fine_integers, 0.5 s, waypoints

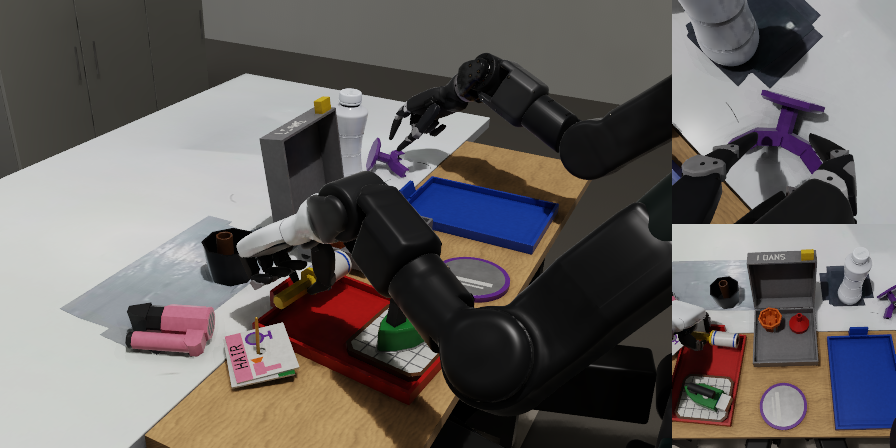R 620 -271 54, 44 33 -83, 71 -69 10, 41, tips 21 62 204, 17 124 203, 3 68 134, -20 76 137, -43 84 138. L 506 230 45, -1 -28 -96, 99 -16 4, 18, tips 6 91 184, 9 133 180, 20 97 133, 42 104 129, 65 111 125. Camera 57 906 578, 45 -76 -48, -86 -51 1
61980,-27136,5403,-26415,-11678,-8493,4106,2149,6207,20429,1713,12393,20282,335,6842,13440,-2024,7620,13673,-4303,8445,13797,50563,22980,4528,22257,18838,-2759,1787,648,9112,18359,949,13250,17994,1958,9673,13261,4184,10362,12884,6464,11087,12545

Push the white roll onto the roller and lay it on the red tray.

62442,-27477,5442,-26434,-11419,-8471,3878,2154,6142,20429,1713,12399,20282,336,6844,13435,-2024,7620,13673,-4303,8445,13796,50551,22996,4502,22252,18850,-2769,788,642,9066,18371,950,13274,18001,1958,9673,13261,4184,10362,12884,6463,11086,12541
